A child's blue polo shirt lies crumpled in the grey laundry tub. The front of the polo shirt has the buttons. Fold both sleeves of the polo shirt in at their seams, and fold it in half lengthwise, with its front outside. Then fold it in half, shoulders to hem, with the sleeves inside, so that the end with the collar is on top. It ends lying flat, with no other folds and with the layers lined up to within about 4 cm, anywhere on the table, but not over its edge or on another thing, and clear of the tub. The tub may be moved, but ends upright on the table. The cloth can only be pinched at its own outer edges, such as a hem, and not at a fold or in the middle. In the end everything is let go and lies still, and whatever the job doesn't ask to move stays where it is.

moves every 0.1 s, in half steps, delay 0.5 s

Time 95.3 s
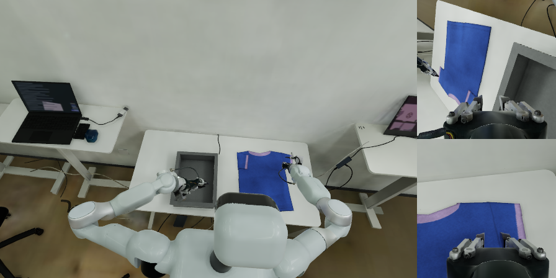C555 R641853444505576565598509483029e642746320 L510816389565571529432570480030e387745317

R528500494502502496500
R528502494
R524504494500502496500
R524502494
R522502494500500496500
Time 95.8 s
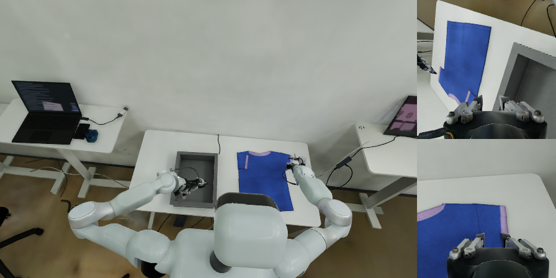C555 R649853444509575566598504482029e642746320 L510816389565571529432570480030e387745317

R516502497
R512502497
R508502497
R504502498
R504502498
